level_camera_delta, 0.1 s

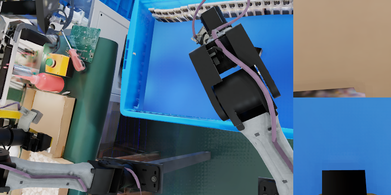R -169 850 261, -24 96 17, 61 1 79, 23. L -789 675 -12, 2 100 -1, 96 -2 -26, 81. Camera 882, -47 87 14, 88 47 0

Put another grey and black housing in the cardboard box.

R500500500500500500487 L501497499499500500485
